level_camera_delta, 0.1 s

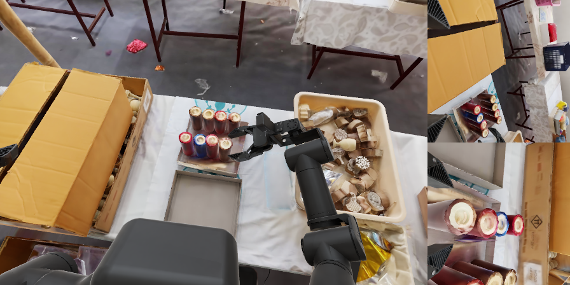R 59 827 402, -83 56 3, 3 -1 100, 78. L -443 478 262, 46 58 67, 83 -1 -56, 108. Camera 923, 0 89 45, 100 0 0

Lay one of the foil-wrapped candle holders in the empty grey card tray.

R488517498499500500496
